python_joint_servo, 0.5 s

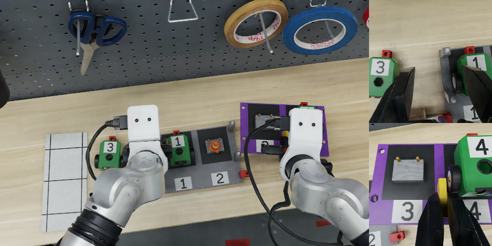R joints -29 -32 25 -4 68 34 -50, 314 -149 88, 67 -8 -74, -14 -99 -2, 7. L joints -45 25 -31 11 -68 44 48, 335 99 71, 57 0 -82, -2 -100 -1, 50. Camera 107 55 787, 35 -3 -94, -10 -100 0
right.servo_j([-0.515, -0.550, 0.430, -0.076, 1.186, 0.588, -0.879])
right.gripper.move(0.007)
left.servo_j([-0.787, 0.440, -0.534, 0.192, -1.185, 0.772, 0.833])
left.gripper.move(0.050)

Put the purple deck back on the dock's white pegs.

right.servo_j([-0.592, -0.401, 0.535, -0.125, 1.171, 0.626, -1.050])
right.gripper.move(0.000)
left.servo_j([-0.754, 0.591, -0.512, 0.156, -1.189, 0.794, 0.675])
left.gripper.move(0.049)
